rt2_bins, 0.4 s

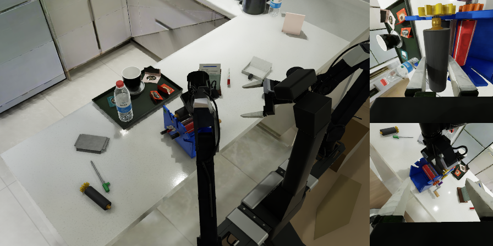R 246 -93 283, 76 55 -33, 65 -65 40, 98. L 430 3 172, 52 -22 -82, -83 9 -55, 36. Camera -235 649 1148, 48 -45 -75, -69 -73 0

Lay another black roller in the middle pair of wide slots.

0 128 128 128 128 128 128 0 128 126 119 130 126 123 197
